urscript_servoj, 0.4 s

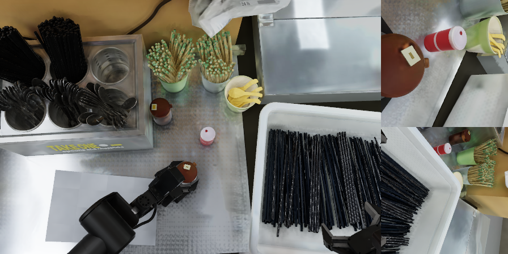R joints 37 -10 -55 -141 -5 44 67, 256 -438 248, 76 28 -59, 37 -93 3, 107. L joints -11 18 -48 -105 12 46 -6, 381 -85 51, 45 -62 -64, -81 -59 0, 58. Camera 273 -88 1159, 22 -1 -98, -6 -100 0
servoj([0.6402, -0.1659, -0.9676, -2.4652, -0.0921, 0.7606, 1.1717]) # right
rq_move(0) # right
servoj([-0.1909, 0.3178, -0.8316, -1.8347, 0.2178, 0.8007, -0.1099]) # left
rq_move(117) # left

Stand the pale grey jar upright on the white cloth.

servoj([-0.2053, 0.3213, -0.7992, -1.9911, 0.2532, 0.9636, -0.0974]) # left
rq_move(156) # left
